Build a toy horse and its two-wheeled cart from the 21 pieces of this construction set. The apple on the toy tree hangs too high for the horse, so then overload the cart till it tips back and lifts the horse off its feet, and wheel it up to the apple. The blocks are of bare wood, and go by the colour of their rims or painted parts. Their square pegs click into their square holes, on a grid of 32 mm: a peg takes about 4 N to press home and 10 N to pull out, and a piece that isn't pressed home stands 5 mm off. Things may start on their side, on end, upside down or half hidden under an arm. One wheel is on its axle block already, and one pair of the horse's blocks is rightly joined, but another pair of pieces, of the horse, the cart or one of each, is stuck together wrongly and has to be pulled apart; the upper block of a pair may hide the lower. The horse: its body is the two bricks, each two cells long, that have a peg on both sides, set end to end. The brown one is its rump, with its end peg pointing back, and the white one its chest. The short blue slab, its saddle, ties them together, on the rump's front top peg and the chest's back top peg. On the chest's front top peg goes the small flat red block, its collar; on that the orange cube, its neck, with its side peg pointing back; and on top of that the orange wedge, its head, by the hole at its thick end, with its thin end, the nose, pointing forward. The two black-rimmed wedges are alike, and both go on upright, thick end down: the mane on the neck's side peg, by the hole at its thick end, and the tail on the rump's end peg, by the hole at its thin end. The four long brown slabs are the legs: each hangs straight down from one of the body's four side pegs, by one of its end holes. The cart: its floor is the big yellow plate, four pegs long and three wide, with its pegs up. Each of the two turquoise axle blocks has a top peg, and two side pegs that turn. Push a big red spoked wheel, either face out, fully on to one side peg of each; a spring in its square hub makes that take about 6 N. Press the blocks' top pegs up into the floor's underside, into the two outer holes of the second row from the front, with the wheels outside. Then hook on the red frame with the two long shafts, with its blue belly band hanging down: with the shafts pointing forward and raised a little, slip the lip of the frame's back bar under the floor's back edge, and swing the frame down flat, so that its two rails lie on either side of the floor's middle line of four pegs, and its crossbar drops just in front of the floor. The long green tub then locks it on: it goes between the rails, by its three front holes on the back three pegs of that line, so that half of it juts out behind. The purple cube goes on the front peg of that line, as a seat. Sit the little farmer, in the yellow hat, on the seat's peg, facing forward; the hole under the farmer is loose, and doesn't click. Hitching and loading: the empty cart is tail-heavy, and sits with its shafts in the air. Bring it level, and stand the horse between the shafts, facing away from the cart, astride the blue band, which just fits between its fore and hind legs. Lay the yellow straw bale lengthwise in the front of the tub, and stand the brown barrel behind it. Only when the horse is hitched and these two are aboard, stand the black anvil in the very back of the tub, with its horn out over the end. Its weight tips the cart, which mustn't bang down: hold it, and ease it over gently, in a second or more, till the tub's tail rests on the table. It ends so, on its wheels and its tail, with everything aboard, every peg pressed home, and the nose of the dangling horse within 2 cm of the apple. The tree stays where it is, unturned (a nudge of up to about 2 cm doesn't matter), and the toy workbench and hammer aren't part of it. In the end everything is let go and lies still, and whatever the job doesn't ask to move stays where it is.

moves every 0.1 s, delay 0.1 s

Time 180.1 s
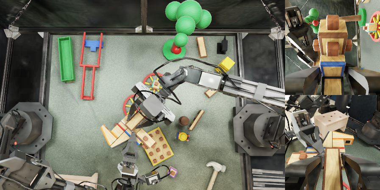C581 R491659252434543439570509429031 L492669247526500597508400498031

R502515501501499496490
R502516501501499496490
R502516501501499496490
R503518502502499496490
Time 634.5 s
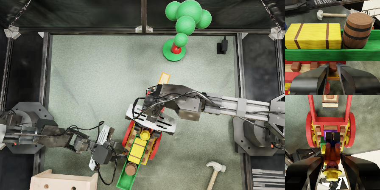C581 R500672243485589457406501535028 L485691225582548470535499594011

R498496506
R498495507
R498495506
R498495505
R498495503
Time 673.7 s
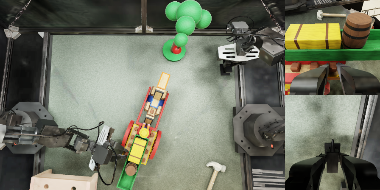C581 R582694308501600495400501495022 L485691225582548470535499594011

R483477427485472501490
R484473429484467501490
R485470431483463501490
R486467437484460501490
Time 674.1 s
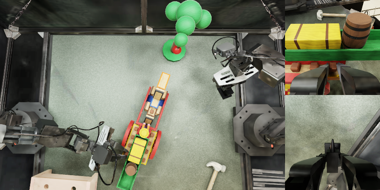C581 R576684280505597477411494454022 L485691225582548470535499594011

R486464443484459502490
R483460452486459503490
R482459457487459503490
R480458462488458504490
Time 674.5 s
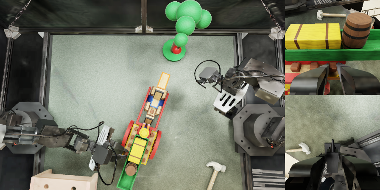C581 R571672262517593467445481419022 L485691225582548470535499594011

R478459465488458504490
R473460467489458504490
R470460467490458505490
R464462466491457506490
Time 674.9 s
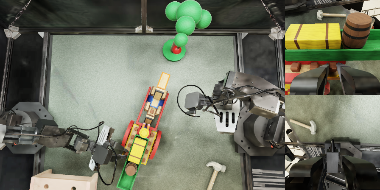C581 R563658252528590468493468405022 L485691225582548470535499594011

R459464465492457506490
R452470463495459508490
R448474461497461509490
R444481458498464511490
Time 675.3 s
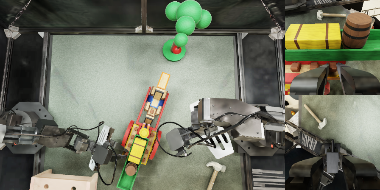C581 R548648240533592478542465416022 L485691225582548470535499594011

R442486455499467512490
R440494452500470513490
R440499450501473514490
R441506449502477515490
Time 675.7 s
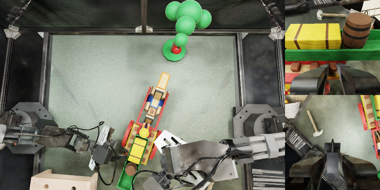C581 R527646226525596490574474438022 L485691225582548470535499594011

R442510448502479516490
R444515448503483517490
R445519447503485518490
R449523450502487518490
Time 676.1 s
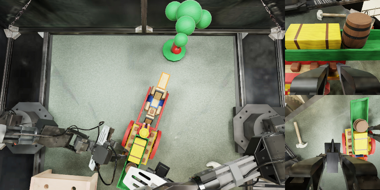C581 R507652210508600498589492455022 L485691225582548470535499594011

R453525453502489518490
R466526462502492514490
R476526469502494511490
R483520486501496507490
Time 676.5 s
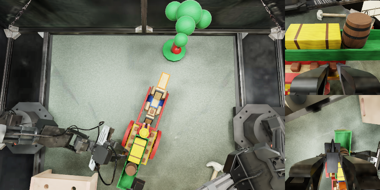C581 R493664198491600502593509464022 L485691225582548470535499594011

R486519498501498503490
R484514507
R481512512
R485503510
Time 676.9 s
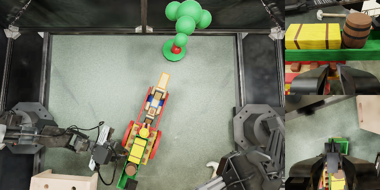C581 R488672199490599503594510466022 L485691225582548470535499594011

R492495505
R497490498
R499490495
R500491496
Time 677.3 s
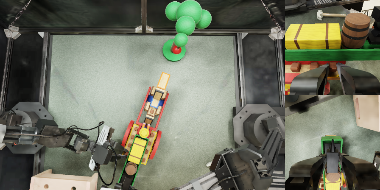C581 R486673201490599503593510465022 L485691225582548470535499594011

R500492496
R500492496
R501494497
R501497497
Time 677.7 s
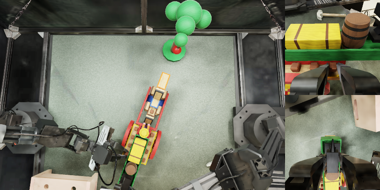C581 R485672201489599503593511465022 L485691225582548470535499594011

R501496498
R500496499
R500497499
R500497500
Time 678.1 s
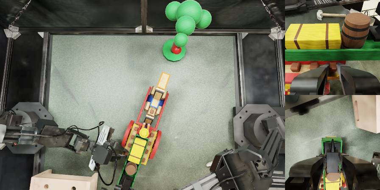C581 R486672200489599503593511466022 L485691225582548470535499594011

R500497501
R500497500
R500497501
hold
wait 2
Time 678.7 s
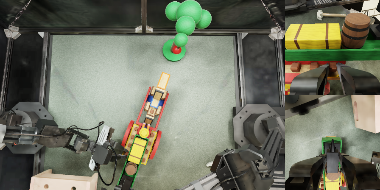C581 R486671200489599503593511466022 L485691225582548470535499594011

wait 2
R501502502499500499490
R501504504498500498490
R501506504498500497490
R500509505499501497490
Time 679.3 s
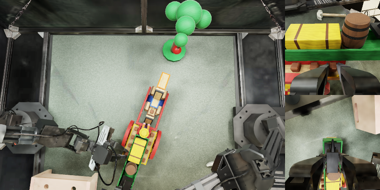C581 R486671199489599500594510466022 L485691225582548470535499594011

R499508506
R499508505
R500508504
R500507504
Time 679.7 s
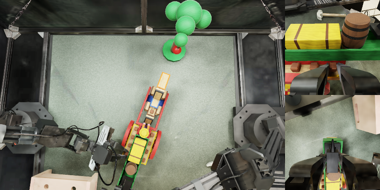C581 R486671200490599500593510466022 L485691225582548470535499594011

R500508504
R500507504
R500507504
R500507504
R500506502
R501506500
R501506500
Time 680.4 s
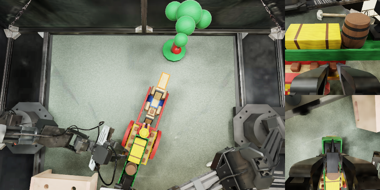C581 R486672201490600500593509465022 L485691225582548470535499594011

R500504499
R499502499
hold
hold
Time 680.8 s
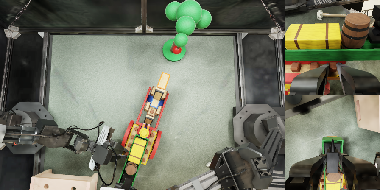C581 R486673201492600500593508465022 L485691225582548470535499594011

R499498500
R499498500
R499498500
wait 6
R500503500
R499506501500500499490
R499507500
R499509500
